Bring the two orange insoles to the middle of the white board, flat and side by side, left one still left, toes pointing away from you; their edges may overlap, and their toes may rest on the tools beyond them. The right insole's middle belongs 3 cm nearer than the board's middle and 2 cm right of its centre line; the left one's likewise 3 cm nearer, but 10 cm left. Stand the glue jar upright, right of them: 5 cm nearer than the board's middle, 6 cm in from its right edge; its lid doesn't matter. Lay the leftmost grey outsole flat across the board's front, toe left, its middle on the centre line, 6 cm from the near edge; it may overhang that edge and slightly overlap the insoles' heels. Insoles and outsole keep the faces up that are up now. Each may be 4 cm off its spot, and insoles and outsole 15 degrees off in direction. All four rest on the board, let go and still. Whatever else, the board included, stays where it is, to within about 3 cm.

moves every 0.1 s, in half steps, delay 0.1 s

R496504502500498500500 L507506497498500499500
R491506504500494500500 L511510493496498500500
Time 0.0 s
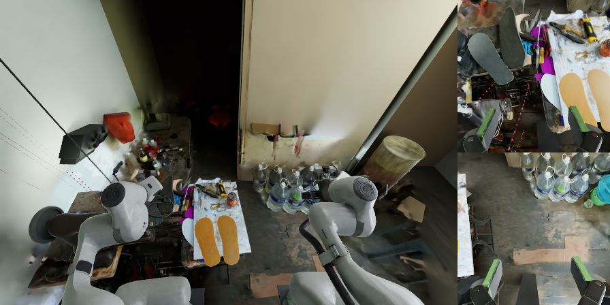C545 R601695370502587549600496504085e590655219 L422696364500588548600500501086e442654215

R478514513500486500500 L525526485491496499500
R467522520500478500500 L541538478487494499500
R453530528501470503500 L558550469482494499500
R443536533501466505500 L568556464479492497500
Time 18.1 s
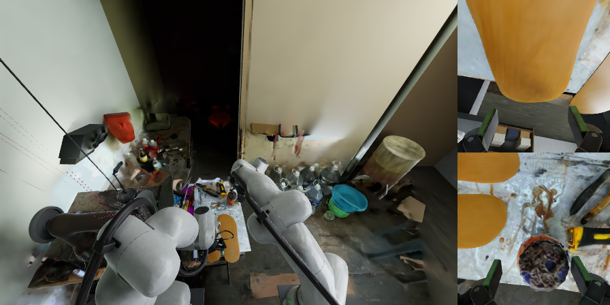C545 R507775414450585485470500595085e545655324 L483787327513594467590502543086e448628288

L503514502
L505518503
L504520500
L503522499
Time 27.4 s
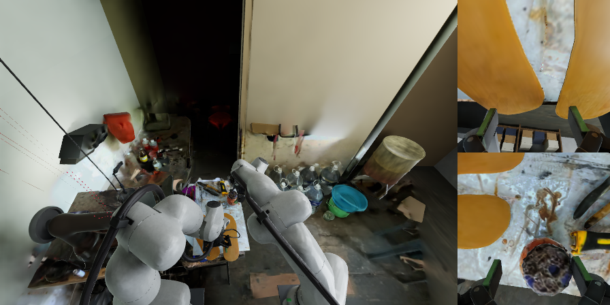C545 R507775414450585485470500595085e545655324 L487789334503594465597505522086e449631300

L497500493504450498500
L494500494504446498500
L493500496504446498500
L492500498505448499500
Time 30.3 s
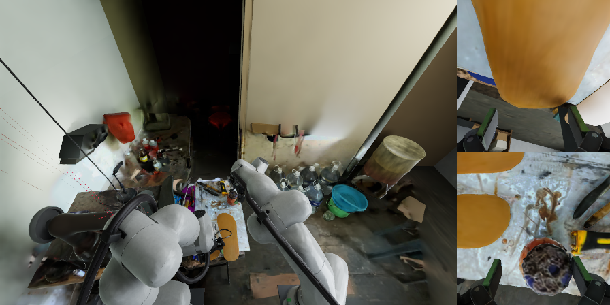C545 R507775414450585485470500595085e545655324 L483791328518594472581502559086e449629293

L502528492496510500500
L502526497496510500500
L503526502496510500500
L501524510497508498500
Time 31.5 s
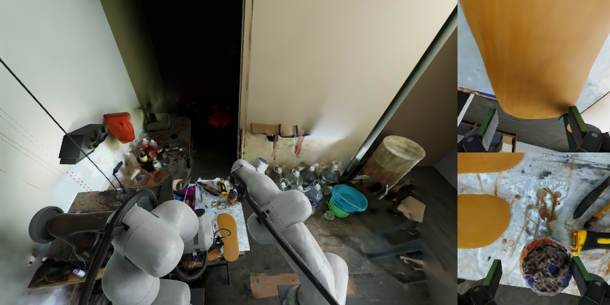C545 R507775414450585485470500595085e545655324 L481793331516595472583502555086e448630297

L495524525494502499500
L492524525492502498500
L493524524492502498500
L494526522492502498500
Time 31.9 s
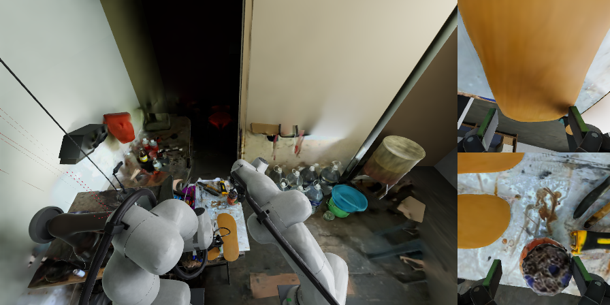C545 R507775414450585485470500595085e545655324 L480793333516595473583501555086e448630298

L493526519492502498500
L494526518492502498500
L495524516492502498500
L494524515492502498500
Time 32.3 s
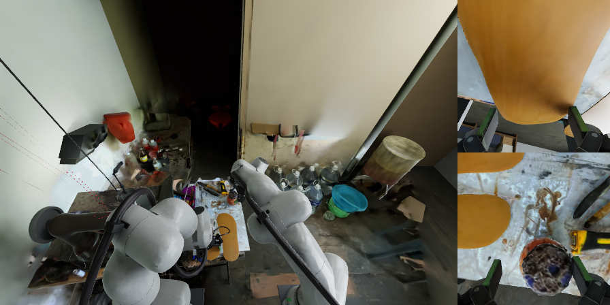C545 R507775414450585485470500595085e545655324 L480793334516595473583501555086e448631298

L495524513491502499500
L500500500500500500500
L500500500
hold
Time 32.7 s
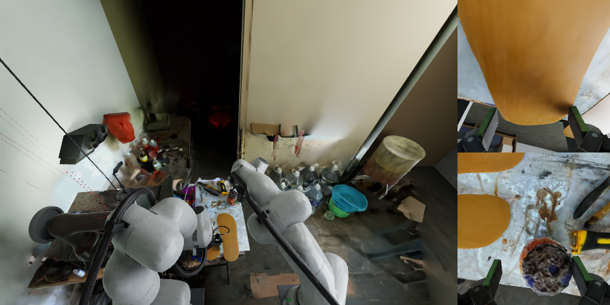C545 R507775414450585485470500595085e545655324 L479793334517595473583501555086e448631299

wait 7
L501502498
L502504497
L502506492
L505506487
L506508482
L509508477
L509508473
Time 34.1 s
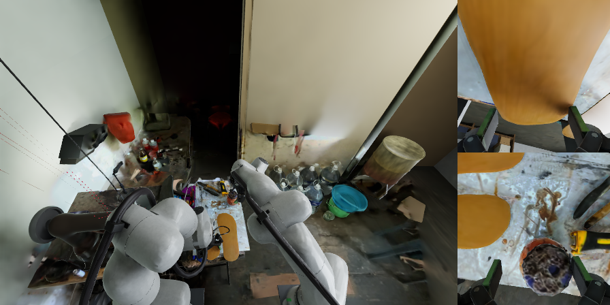C545 R507775414450585485470500595085e545655324 L480793334517595474582501557086e448631298

L510506468
L509506470
L506508471497506501500
L503508476497506501500
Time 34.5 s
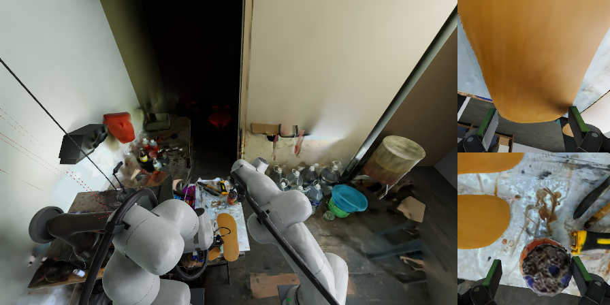C545 R507775414450585485470500595085e545655324 L481793332517595474582501557086e449630298

L501508479
L501510479
L501510479
L500510481
L501510482
L501508482
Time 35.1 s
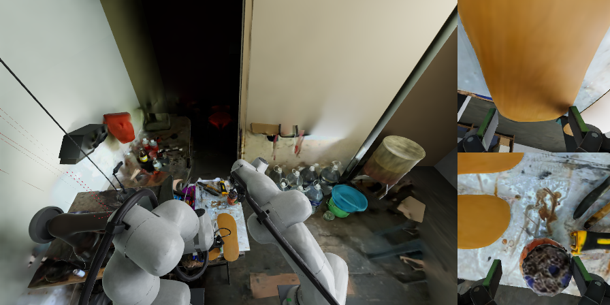C545 R507775414450585485470500595085e545655324 L481793332517595474582501557086e449630297

L501508482
L500500500500500500500
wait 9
L501500498
L502500497
L507498492
L509498489
L510498487
L510498487
L508498491
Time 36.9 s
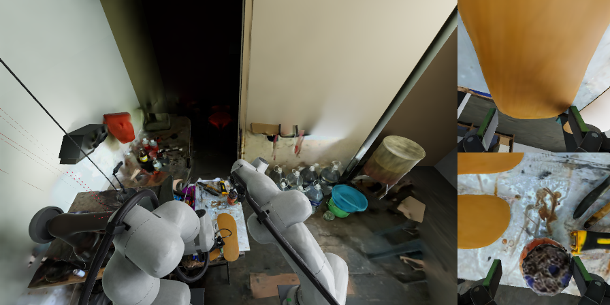C545 R507775414450585485470500595085e545655324 L482793330517595474582501557086e449630297

L506500494
L504500500
L503500502
L504500505
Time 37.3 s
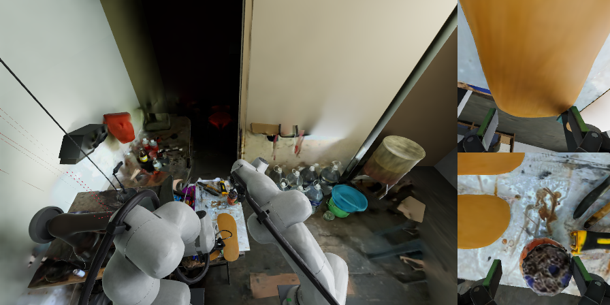C545 R507775414450585485470500595085e545655324 L483793329517595473582501557086e449630297

L504500505
L505502503
L505504503
L500500500
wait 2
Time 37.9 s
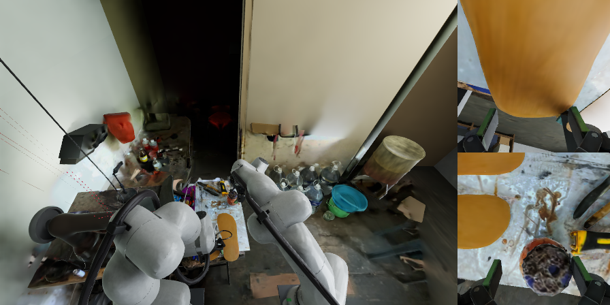C545 R507775414450585485470500595085e545655324 L483793329517595474582501557086e450630296

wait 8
L499500502
L500502504
L500502507
L500504512
L501504514
L497506517
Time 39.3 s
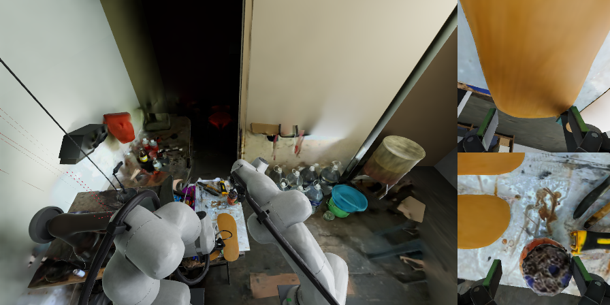C545 R507775414450585485470500595085e545655324 L483793329517595475582501557086e450630296

L496508519
L497510521
L496510523
L497512521
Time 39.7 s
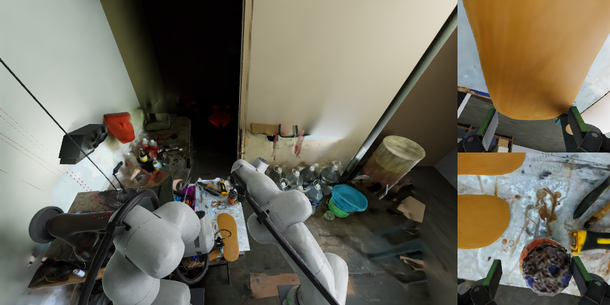C545 R507775414450585485470500595085e545655324 L482793330517595475582500558086e449630297

L500512519
L502514515
L503516514
L504516512
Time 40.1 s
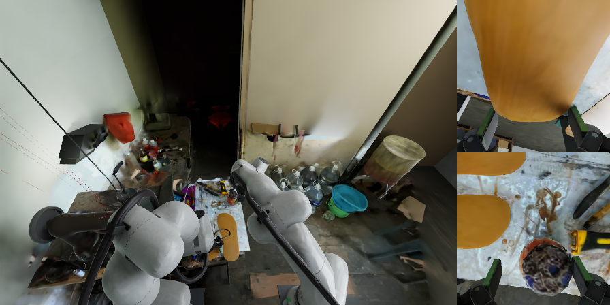C545 R507775414450585485470500595085e545655324 L481793331517596476582500558086e449630297

L504518512
L506518510
L506520510
L500500500500500500500
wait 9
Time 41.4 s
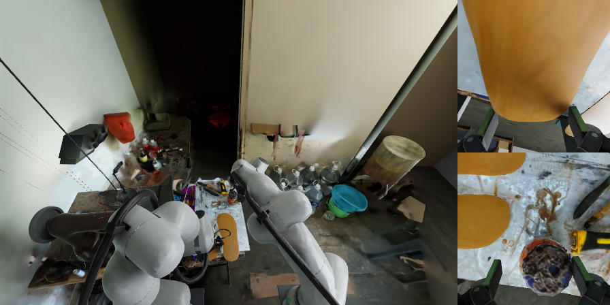C545 R507775414450585485470499595085e545655324 L481793331517596476582500557086e449630297

hold
hold
hold
hold
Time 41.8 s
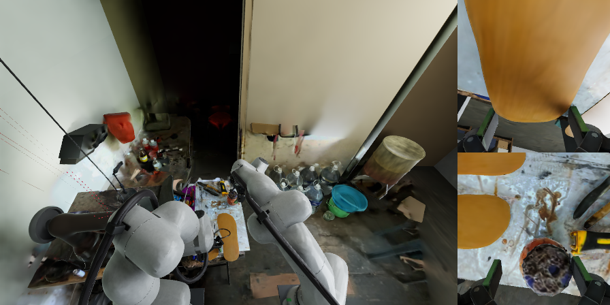C545 R507775414450585485470499595085e545655324 L481793332517596476582500558086e449630297

R501502503 L500500500500500500491
R500502507 L500500500500500500491
R502504513 L500500500500500500492
R501506517 L500500500500500500493
R502508520 L500500500500500500493
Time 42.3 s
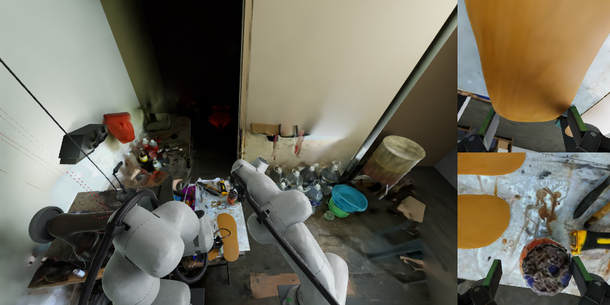C545 R507775414450585485470499595085e545655324 L481793332517596476582500558084e449630297

R501508522 L500500500500500500493
R500510523
R499512518
R498514515
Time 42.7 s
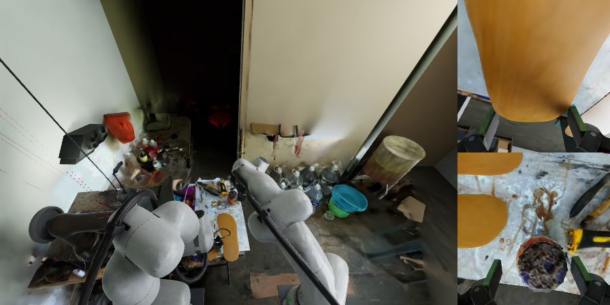C545 R507774416449585485471499596085e546655325 L481793332517596476582500558084e449630297

R499514513
R500516512
R500514512
R500514512
R501514510
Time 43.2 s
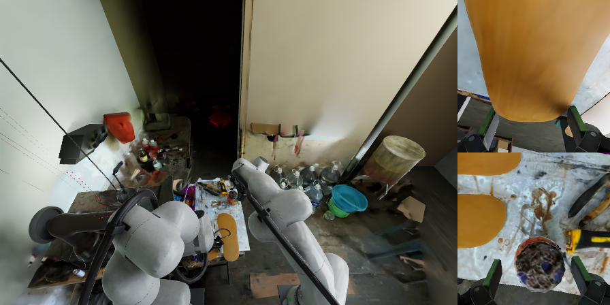C545 R507774417449585486470499596085e545656325 L481793332517596476582500558084e449630297

R500510507
R499506502
hold
R498494499
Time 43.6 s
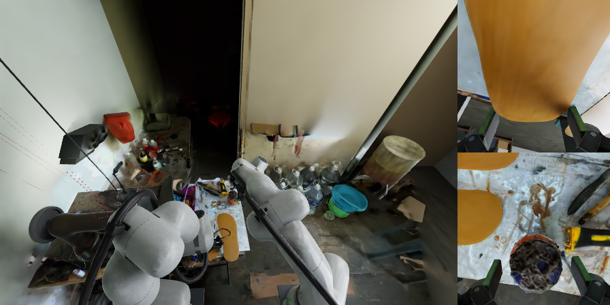C545 R507777418450585485469499595085e544658327 L481793332517596476582500558084e449630297

R499492497
R499494497
R499494497
R499494497
R499494497
R500494496
R500494496
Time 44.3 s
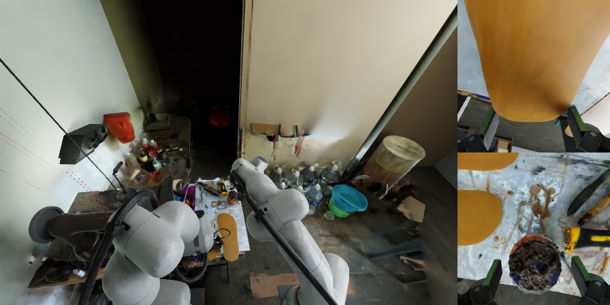C545 R507776418450585485470499595085e544658327 L481793332517596476582500558084e449630297

R500494496
R500496496
R502496497
R502498497
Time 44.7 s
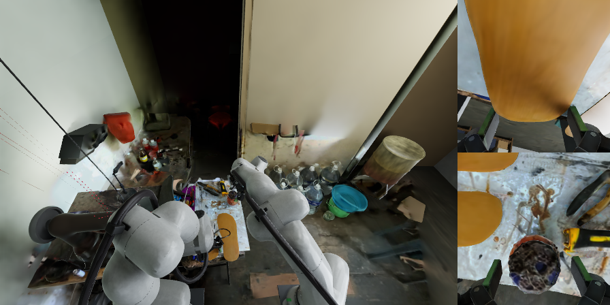C545 R507776418450585485470499595085e544658327 L481793332517596476582500558084e449630297

R503500495
R503502495
R502502497
hold
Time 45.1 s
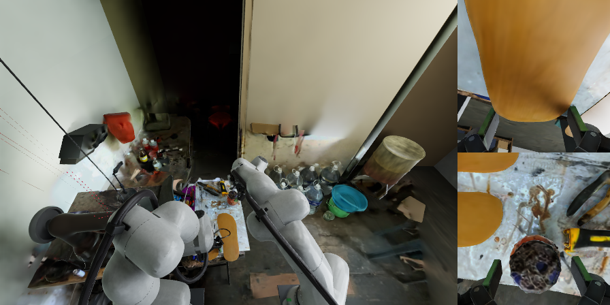C545 R507776418450585485470500595085e545658327 L481793332517596476582500558084e449630297

hold
hold
R500500500501500498460 L500504500
R500500500501500498460 L499508502
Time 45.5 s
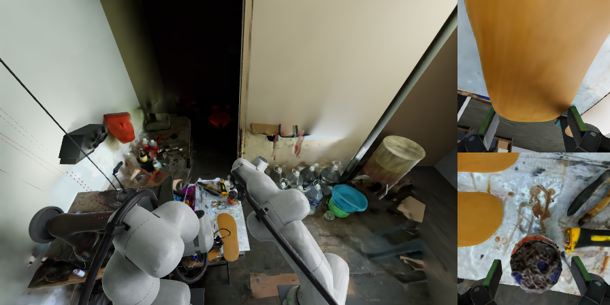C545 R507776418450585485470500595085e545658327 L481793332517596476582500558084e449630297

R500500500501500498460 L499508502
R500502500501500498460 L499506502
R500502500501500498460 L499500502
R500500500501500498460 L500494500
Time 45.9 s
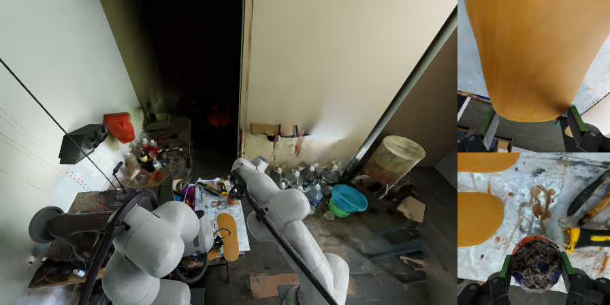C545 R507776418450585485470500596059e545657327 L481793332517596476582500558084e449630297

R500492500501500498460 L499486502498500503490
R500484500 L498476503
R504470505 L491470515495506504490
R507456511 L485468528495510504490
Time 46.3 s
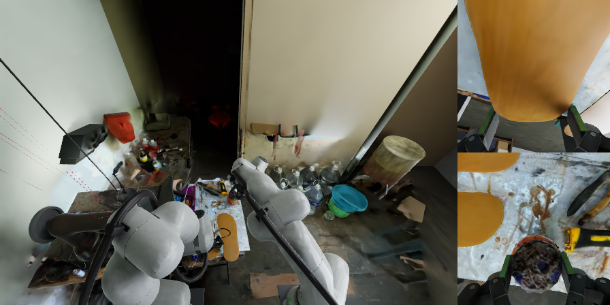C545 R507775418450585485470500596059e545657326 L481793332516596476582500557084e449630296

R514450523 L475472550495514504490
R523448532 L470480570496518502490
R523458535 L465488582496522502490
R523470535 L465494586495524501490
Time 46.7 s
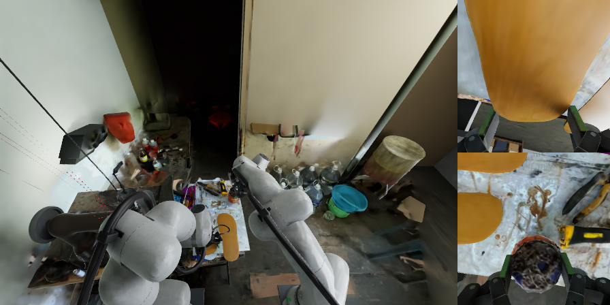C545 R509771420450585486471499596059e546655326 L477789338512596476587501549084e447629294

R516480528 L478502564493518500490
R509486520 L482512557491516499490
R503490514 L484518554490516501490
R500492512 L483522553490518501490
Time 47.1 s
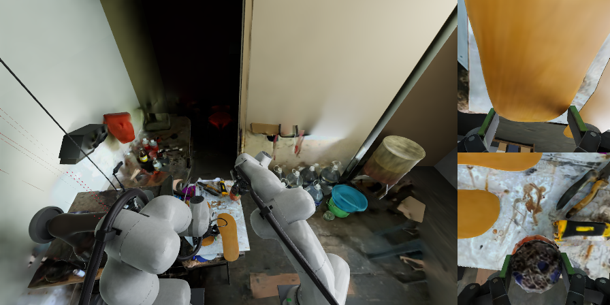C545 R511769422449585487472498596059e548655327 L473786347509597476591502541084e445630296

R498492511 L486522543491514499490
R498492511 L488524539491510499490
R500494512 L487524534490508501490
R501498510 L485522533492508502490
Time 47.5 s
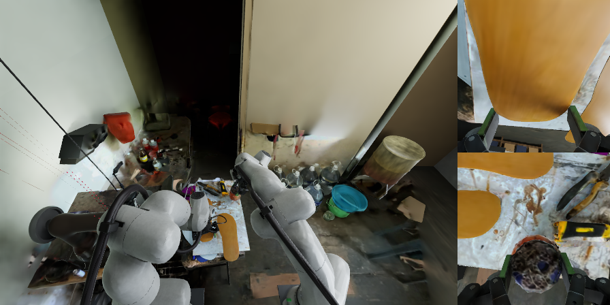C545 R511768423450585486471499596059e548655327 L471787353507597475593502536084e444631301

R502504508 L486522531492508502490
R502508504 L486522531492508502490
R500508500 L487520525492506502490
R498506499 L487522525492506502490
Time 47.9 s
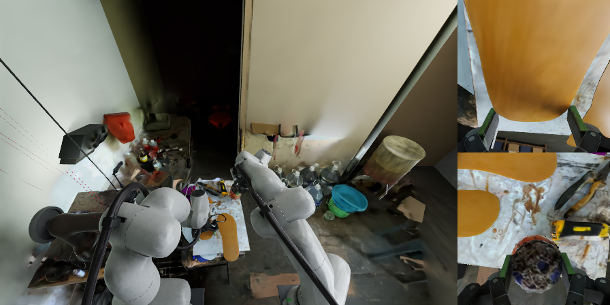C545 R511767424450585485470499596059e548656328 L470788356506596474594503533084e444632304

L487524525491506504490
L487524522491504504490
R500494500 L489522519492502502490
R500496500 L491520515492502502490
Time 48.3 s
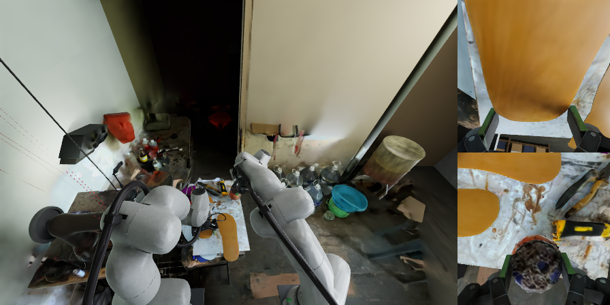C545 R511768424450586485470500595059e548656328 L469788357505596474595504531084e443633306

R500496500 L493520512493502503490
R501496498 L491518511493502503490
R501496498 L491518511493500503490
L494516510495500501490
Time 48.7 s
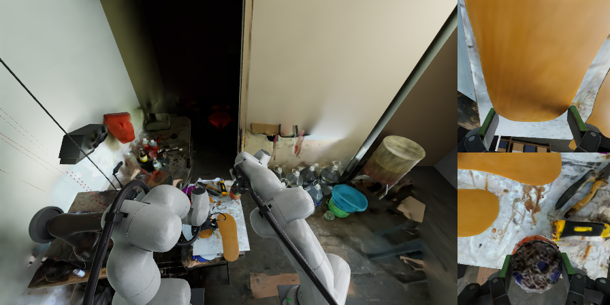C545 R511768424450586485470500595059e548656328 L469789358504596473595504530084e443633307

L498514508
L500510504
hold
hold
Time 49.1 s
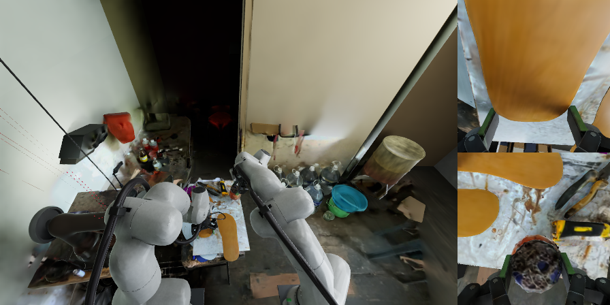C545 R511768424450586485470500595059e548656328 L468792359504595470595505530084e443635311

L499494497
L499492497
L499492497
L499492497
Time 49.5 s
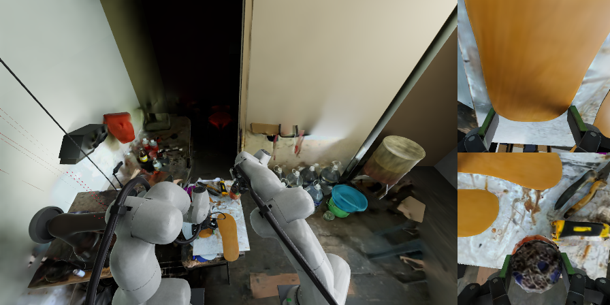C545 R511768424450585485470499595059e548656328 L468792360504595470595505530084e442635312

L499492497
L499492497
L499492497
L499492497
L499494495
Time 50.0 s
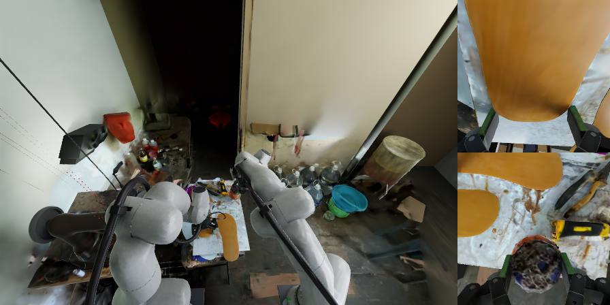C545 R511768424450585485470500596059e548656328 L468792360504595470595505530084e442635312

L499496495
L500498493
L500500493
L500502496
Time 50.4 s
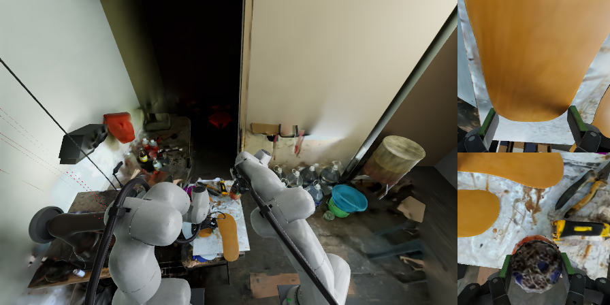C545 R511768424450585485471500596059e548656328 L468791360504596471595506530084e443635311

hold
hold
hold
hold
L503500502500498500514
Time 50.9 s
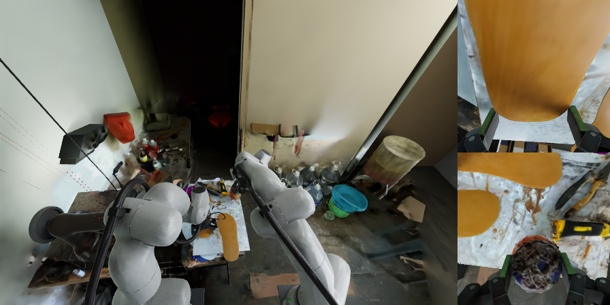C545 R511768424450585485471500596059e548656328 L468791359503595470595506530084e443634310

hold
hold
hold
hold
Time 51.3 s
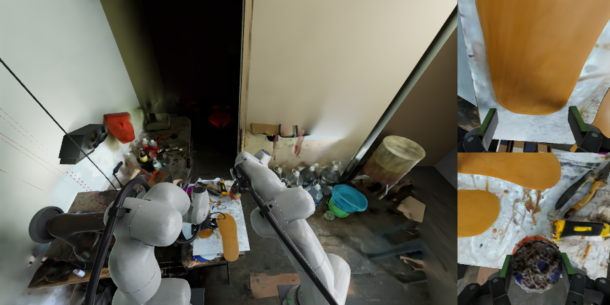C545 R511768424450585485471500596059e548656328 L468791359503595470595506531086e443634310

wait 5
L502500501
L501500498
L504498489
L505494480
L510486468
L513478459500502500500
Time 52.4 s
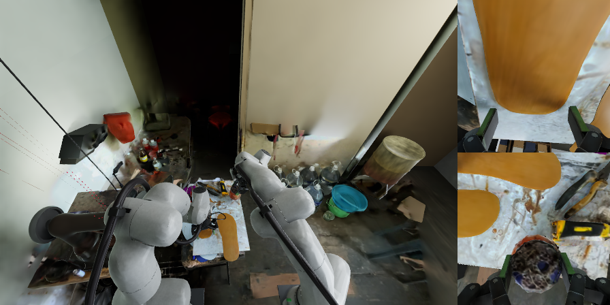C545 R511768424450585485471500596059e548656328 L469791358504595470595506531086e443634310

L531478444498506499500
L547480433498510499500
L543484440498508499500
L550492436496510500500
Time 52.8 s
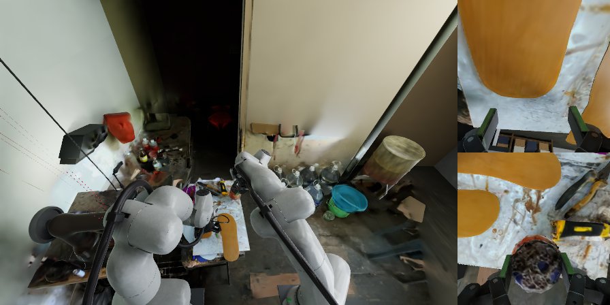C545 R511768424450585485471500596059e548656328 L474789353503595470596505528086e445633306

L554498437496510500500
L561502434496512500500
L544502450496508500500
L547504449496510500500
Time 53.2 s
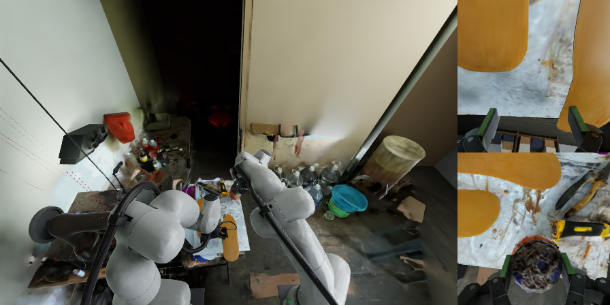C545 R511768424450585485470500596059e548656328 L484788344502595469597506522086e448632303

L551506446496510500500
L561508441496512500500
L548508452497508498500
L547510453497508498500
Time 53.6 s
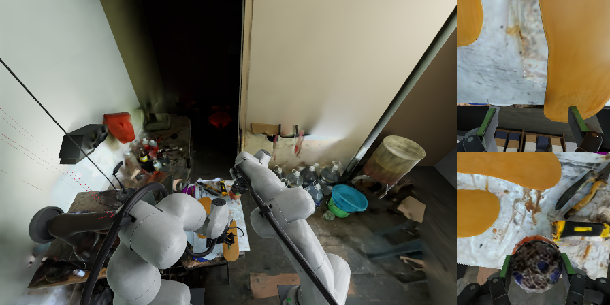C545 R511768424450585485470499596059e548656328 L492788337499595468599506516086e450632301

L541512459497506498500
L540514461497506498500
L540516464495506497500
L536516468495504497500
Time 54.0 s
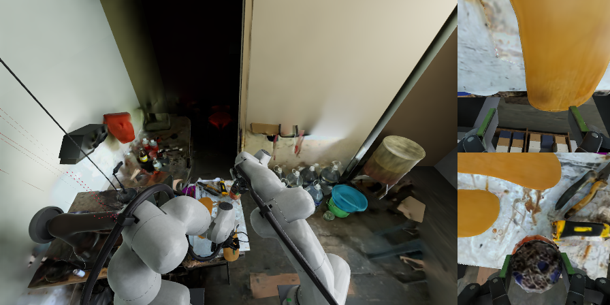C545 R511768424450585485470499596059e548656328 L498788332498595467599506511086e452632300

L532518475495502497500
L528518480
L527518481495500497500
L528518484495500497500
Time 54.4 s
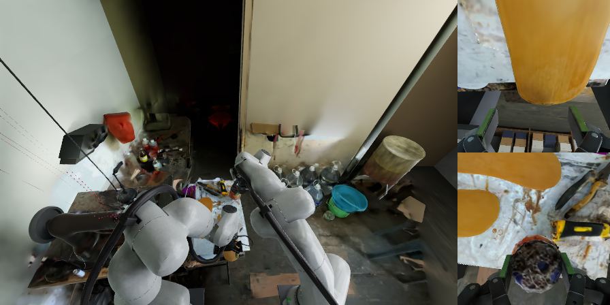C545 R511768424450585485470499596059e548656328 L501788329496594467599507509086e453632300

L531518483495502497500
L531518483495502497500
L529518487496500495500
L525516494496500495500
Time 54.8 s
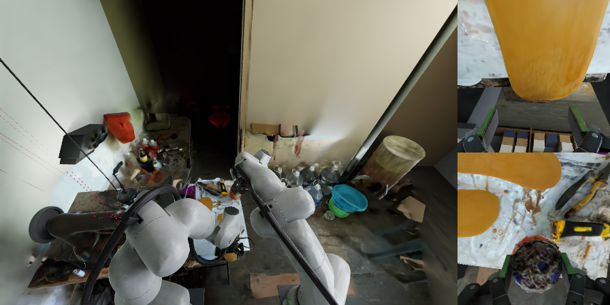C545 R511768424450585485470499596059e548656328 L503788326496594467599507507086e454632300

L521516496496498495500
L517516499495498497500
L517516499495498497500
L517516499495498497500
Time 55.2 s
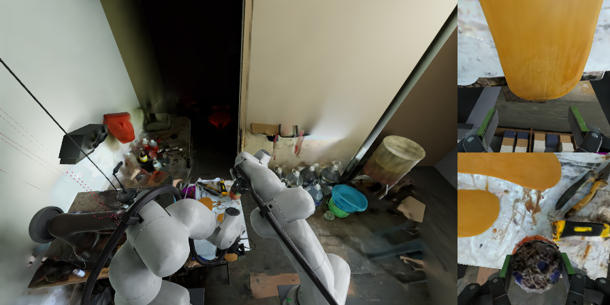C545 R511768424450585485470499596059e548656328 L503789326496594467600507507086e454632300

L515514498495498497500
L513512498
L507506500
hold
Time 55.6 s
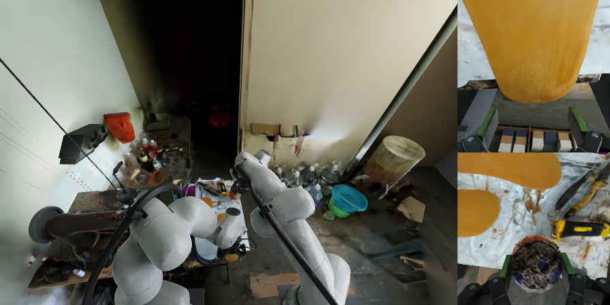C545 R511768424450585485470499596059e548656328 L505790325497594465600506507086e455633303

L496496502
L493494503
L493494503
L493494503
L493494503
L493494503
L493494503
L493494503
L493494503
L493496500
